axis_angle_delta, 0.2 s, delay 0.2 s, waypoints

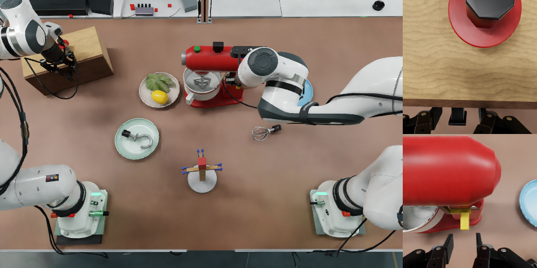R 409 -130 257, 41 -2 -91, -2 -100 2, 36. L 556 638 136, -3 0 -100, 35 -94 -1, 55. Camera -106 22 1058, 36 1 -93, 0 -100 -1

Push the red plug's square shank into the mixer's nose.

right position: 0.9 0.3 -1.1; rotation: 0.67 -0.43 -0.61 1.1; gripper: 3.6
left position: 1.5 1.0 0.2; rotation: 0.24 -0.96 -0.13 1.9; gripper: 5.5
